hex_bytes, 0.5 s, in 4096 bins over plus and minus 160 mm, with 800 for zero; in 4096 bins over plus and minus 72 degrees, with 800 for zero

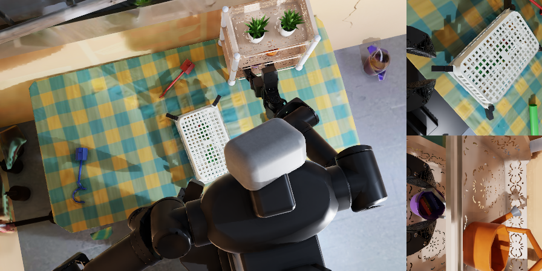R 186 1753 545, -19 52 83, 97 0 22, 51. L -28 1690 65, 19 88 43, 91 0 -42, 35. Camera 1798, 0 99 15, 100 0 0

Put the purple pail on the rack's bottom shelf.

7AA7F782F800801802E578008008008008008009D2
